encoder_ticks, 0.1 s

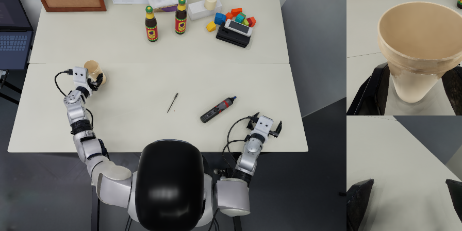R joints 4 -11 -22 -10 1 20 -9, 280 -368 37, 81 -53 -24, -46 -84 31, 82. L joints -37 44 13 42 -17 20 -36, 416 345 71, 92 -13 -38, -15 -99 0, 51. Camera 38 8 808, 29 1 -96, 6 -100 1
2099,1927,1798,1929,2062,2276,1942,82,1625,2551,2195,2529,1855,2270,1635,51

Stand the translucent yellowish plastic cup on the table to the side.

2099,1927,1798,1929,2062,2276,1942,82,1632,2551,2196,2526,1853,2273,1636,82
